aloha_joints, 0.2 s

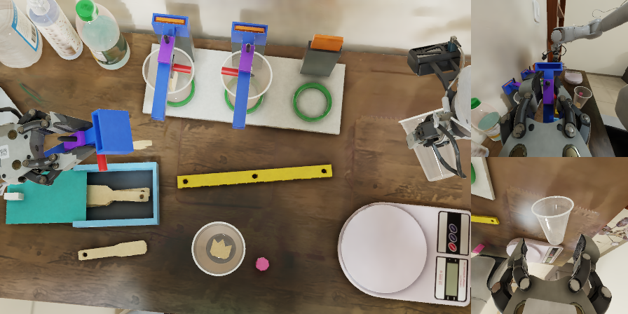R joints -24 -44 22 -78 -21 11 85, 453 -294 91, -2 0 -100, 34 -94 -1, 95. L joints 91 -35 -75 -94 69 -53 48, 345 205 270, 31 -93 17, -95 -32 1, 19. Camera 227 -1 1007, 16 2 -99, 14 -99 0
[1.595, -0.608, -1.308, -1.640, 1.210, -0.932, 0.837, 0.16, -0.418, -0.769, 0.388, -1.369, -0.375, 0.189, 1.479, 0.79]

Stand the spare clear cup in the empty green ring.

[1.595, -0.608, -1.308, -1.640, 1.210, -0.932, 0.837, 0.00, -0.332, -0.768, 0.266, -1.342, -0.311, 0.207, 1.445, 0.78]
